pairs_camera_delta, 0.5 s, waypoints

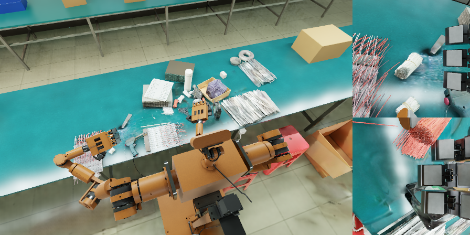R 201 -1 1454, 35 56 75, -80 60 -8, 25, tips -132 -53 131, -137 -96 121, -98 -111 122, -78 -137 109. L -494 202 1258, -46 22 86, 26 -90 36, 69, tips -133 55 132, -163 133 129, -138 161 127, -111 185 115. Camera 1281, 1 -56 -83

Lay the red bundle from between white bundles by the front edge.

R: position x=+81 y=+76 z=-32 rotation rx=-0.1 ry=-0.3 rz=-0.2 grip=-1 thumb thumb_x=+0 thumb_y=+0 thumb_z=+0 index index_x=+0 index_y=+0 index_z=+0 ring ring_x=+0 ring_y=+0 ring_z=+0 | L: position x=+1 y=+2 z=+3 rotation rx=+0.0 ry=+0.1 rz=+0.0 grip=-1 thumb thumb_x=+0 thumb_y=+0 thumb_z=+0 index index_x=+0 index_y=+0 index_z=+0 middle middle_x=+0 middle_y=+0 middle_z=+0 ring ring_x=+0 ring_y=+0 ring_z=+0
